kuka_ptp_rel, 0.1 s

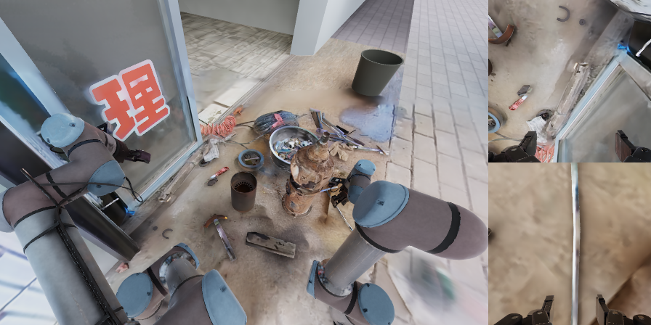R joints 65 -80 125 -134 -90 -43, 463 -459 33, 0 0 -100, -31 95 0, 49. L joints -45 -54 -110 -84 69 42, 383 449 419, 49 -1 -87, 0 100 -1, 87. Camera -100 52 981, 66 0 -75, 3 -100 3

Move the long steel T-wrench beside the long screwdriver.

R: PTP_REL {A1 -0.01, A2 0.48, A3 0.22, A4 -0.69, A5 0.00, A6 -0.01}
R: GRIP(49.6)
